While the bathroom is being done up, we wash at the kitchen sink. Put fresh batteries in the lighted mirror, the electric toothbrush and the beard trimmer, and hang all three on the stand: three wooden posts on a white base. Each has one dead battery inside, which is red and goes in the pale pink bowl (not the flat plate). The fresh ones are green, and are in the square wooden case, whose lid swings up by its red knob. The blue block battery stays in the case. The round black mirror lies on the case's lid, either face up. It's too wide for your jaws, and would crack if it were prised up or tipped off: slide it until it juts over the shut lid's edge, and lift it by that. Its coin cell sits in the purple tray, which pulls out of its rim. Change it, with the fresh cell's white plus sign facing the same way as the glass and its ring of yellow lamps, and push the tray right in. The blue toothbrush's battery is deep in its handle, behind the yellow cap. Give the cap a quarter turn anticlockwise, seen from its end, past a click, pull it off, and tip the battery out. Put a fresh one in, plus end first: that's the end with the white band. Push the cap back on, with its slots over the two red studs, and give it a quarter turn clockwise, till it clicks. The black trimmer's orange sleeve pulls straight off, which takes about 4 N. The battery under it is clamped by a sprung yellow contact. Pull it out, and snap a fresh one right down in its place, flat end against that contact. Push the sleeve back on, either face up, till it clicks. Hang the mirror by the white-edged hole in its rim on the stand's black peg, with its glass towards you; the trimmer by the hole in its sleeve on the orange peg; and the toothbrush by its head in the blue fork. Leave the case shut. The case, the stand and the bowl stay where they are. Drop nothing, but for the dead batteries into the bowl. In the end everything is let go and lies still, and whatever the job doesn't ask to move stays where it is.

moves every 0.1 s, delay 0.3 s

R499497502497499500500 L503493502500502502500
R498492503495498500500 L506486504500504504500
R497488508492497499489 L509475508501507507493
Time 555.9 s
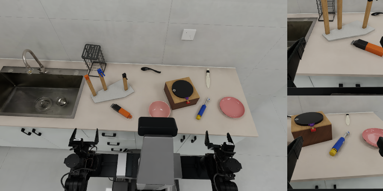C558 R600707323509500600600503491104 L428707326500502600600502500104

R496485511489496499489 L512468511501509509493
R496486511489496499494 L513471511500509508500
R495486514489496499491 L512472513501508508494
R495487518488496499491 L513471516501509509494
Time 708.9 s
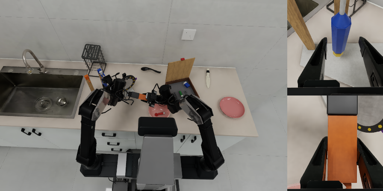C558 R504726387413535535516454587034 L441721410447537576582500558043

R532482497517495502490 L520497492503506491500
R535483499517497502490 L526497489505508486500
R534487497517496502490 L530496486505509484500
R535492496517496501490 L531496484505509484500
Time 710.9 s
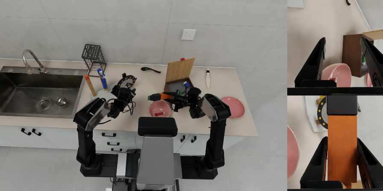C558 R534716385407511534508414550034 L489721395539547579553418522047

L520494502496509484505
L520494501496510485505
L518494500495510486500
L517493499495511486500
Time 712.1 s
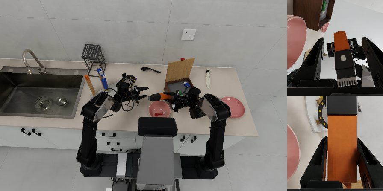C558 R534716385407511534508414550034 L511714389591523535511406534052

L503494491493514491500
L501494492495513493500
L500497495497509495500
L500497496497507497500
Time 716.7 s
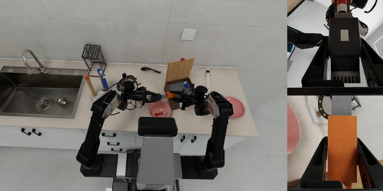C558 R547720390406511533508414550034 L524710376600503491507413549037

R511504506
R509503505
R508504505
R506503504
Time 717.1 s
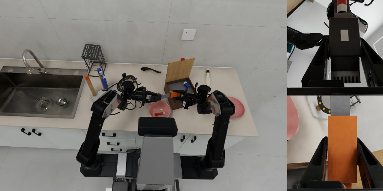C558 R551721393406510533508413549034 L524710377600503491507413549037

R506503503
R506503503
R506503504
R504503503
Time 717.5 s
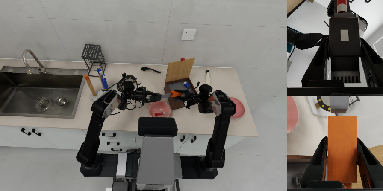C558 R553722394406510533508413549034 L524710377600503491507413549037

R502502502
hold
hold
hold
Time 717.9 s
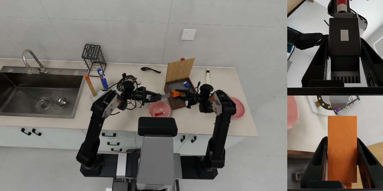C558 R555722394406510534508414550034 L524710377600503491507413549037

R502501499497501499490
R504501497495503498490
R507501494490505497490
R509502491486507497490
R511503487483507496490 L499501501503500500490
R511504483482507495490 L498502503505499501490
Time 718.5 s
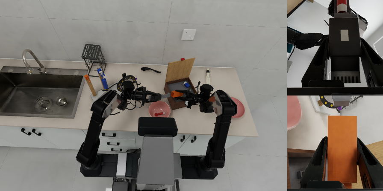C558 R556723393408515535508418556034 L524710377600503491507413549037

R512503480483507494490 L498505505510499502490
R511504476483506494490 L498507507514499503490
R511506474483506494490 L498507508516499503490
R510509474483506494490 L498508508517500504490
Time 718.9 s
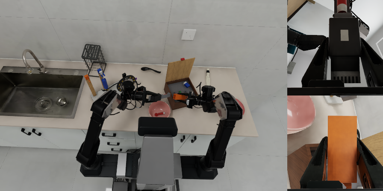C558 R560726387413530538510434574034 L524711377600505491508409541037

R508516477482505493490 L498508508518500504490
R505524481482504493490 L497507508518500504490
R504529483482504493490 L497508506517501504490
R504532483481504492490 L497508506517502504490
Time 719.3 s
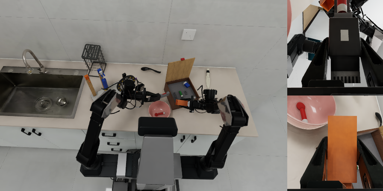C558 R563731377419547535511454588034 L523715379599512493513402517037

R504532481480503492490 L496508506517502505490
R504531480480502492490 L496508505517502505490
R505530480482502491490 L496507504517503504490
R505529479483502491490 L496506503517504504490
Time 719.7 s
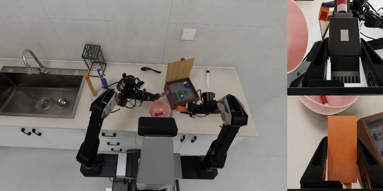C558 R566742370426563525513476596034 L522718381598519494518402490037

R503529482486501494490 L495507503516504505490
R502530486490500496490 L495506503516504505490
R502528491494500498490 L494506502517505504490
R501524495497501499490 L494506502517506504490
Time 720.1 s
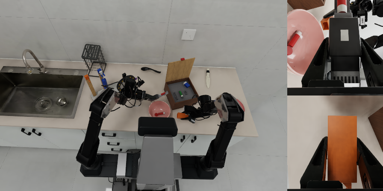C558 R568753364434574513513495599034 L520722381596526494522410464037

R501515498 L494506501516506504490
R501509498 L494505501516506504490
R501504498499500499517 L493505499515507504490
R500502499499500499517 L493504499515507504490
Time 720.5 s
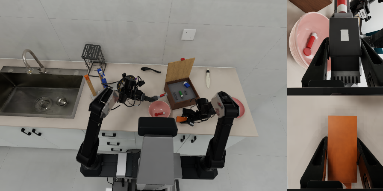C558 R568761362435575509514500599034 L518725382594533494523423440037

R500502499499500499514 L493504499515508504490
R501502498 L493504498515508504490
R500496499 L493504498515509503490
R500490500 L492503497515509503490
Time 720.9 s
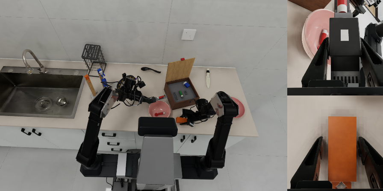C558 R568762362435575509514500599049 L516727380591540491518442421037

R496478502 L492502497514510503490
R492470503501500499500 L492502496514510503490
R482467504502499497495 L493502496512509502490
R476468504502499496495 L493502496510508502490
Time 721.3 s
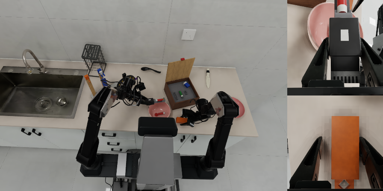C558 R568759361435576507514503599049 L513729379588546488508462408037

R476473502502499497500 L494501497508507501490
R475474500501500497495 L494500497508507501490
R473474499501500496495 L494500497509507501490
R470473499502499497500 L494500496508507501490
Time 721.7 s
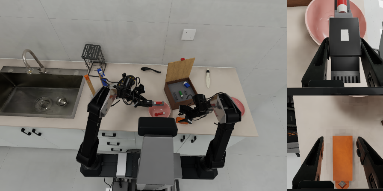C558 R561748362439579507515502599045 L510730377585550485496478402037

R468474500503501497494 L494499496508508501490
R468475500503503496495 L494499496509508501490
R468476500503502497500 L494499496508508501490
R467477502503503497495 L494500495507508501490
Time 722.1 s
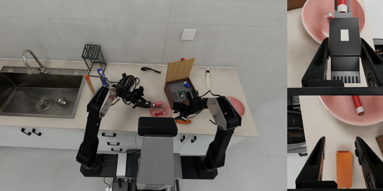C558 R551739362444582509518502598038 L508730375583553482484492402037

R466479504504505497495 L494499496507508500490
R465480503504504497500 L494500496506507500490
R478488501503501498500 L496500498503503500490
R482490500503501500495 L497500499501502500490
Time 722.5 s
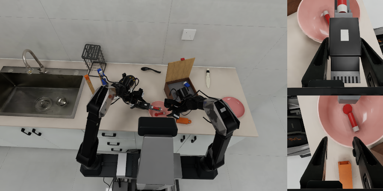C558 R539731363450585515525498597032 L506730373580556479472505404037

R483491499502504499495 L498500498501502500490
R481489499502503499500 L498500499501501500490
R483490498502502500500 L498500499501501500490
R487492499 L498500499
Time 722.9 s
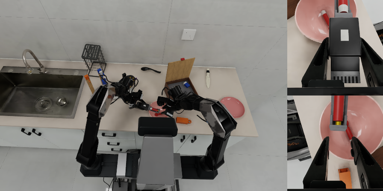C558 R531727364452586521530494595027 L505730372579557478468509406037

R490494499501501500500 L498500499500501501490
R492495500 L498501498
R493496499501501500500
R493496499501502500500
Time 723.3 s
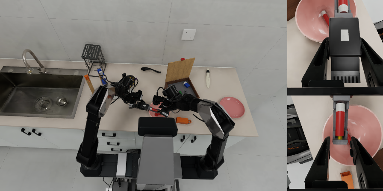C558 R526723364453585524532492594027 L504730372579557478466511406037

R492496499
R493496499501501500500
R496498499
R498499499
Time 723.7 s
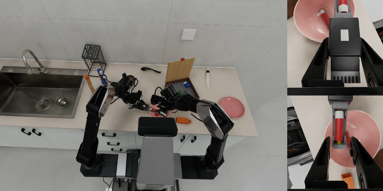C558 R524722363453585525534491594027 L504730372579557478466510406037

hold
hold
hold
hold
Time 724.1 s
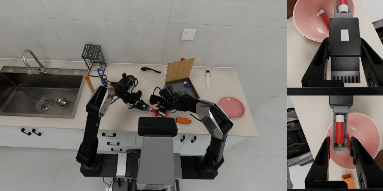C558 R522722363454585526534490593027 L504730371579558478466510406037

R498503501
R496507501
R493513503501500501500
R491516505
R492518504
R493516504
R495512502
R497508501
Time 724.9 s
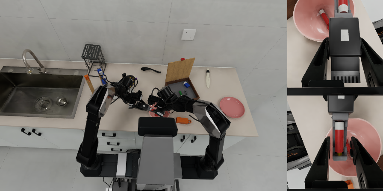C558 R519726365453584527535489593027 L504730372579558478466510406037

R498504501
R499502501
R500501500501501500472
R500500500501501500472
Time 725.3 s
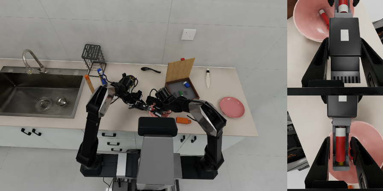C558 R518729366453584527534489593027 L504730372579558478466510406037

R500500499500500500486
R500500500500500500487
R500500500500500500487
R500500500500500500487
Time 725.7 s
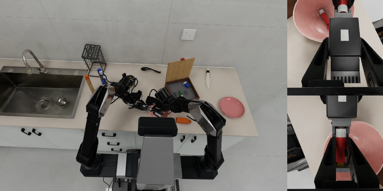C558 R518729366453584528535489593013 L504730371579558478466510406037

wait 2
R500497500
R500495500
R501491498
R501488498
R505484503
R509481508
R519486517
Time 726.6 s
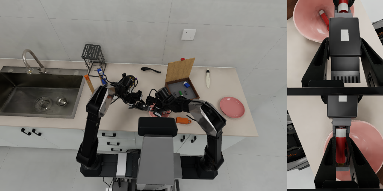C558 R518728366454585527535489593013 L504730371579557477466510407037

R526491525
R522496520
R520508515
R521520512
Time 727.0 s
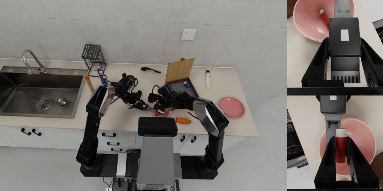C558 R524723370453584527534489594013 L504730372579558478466510406037

R515518507
R512524500
R507527495
R508530491
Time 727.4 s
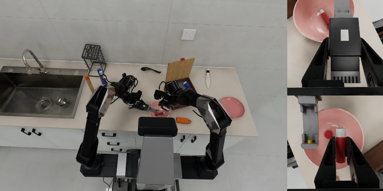C558 R532727375454584528536489593013 L504730372579558478466510406037

R505521494
R503517496
R502516497
R503516497
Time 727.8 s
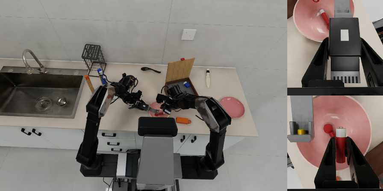C558 R533736373453584528535489593013 L504730372579558478466510406037

R503513497
R502510498
R502509499
R501507500
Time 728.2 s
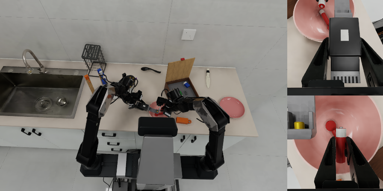C558 R534741372453584528535489593013 L504730372579558478466510406037

R501507500
R501507500
R501508500
R501505500
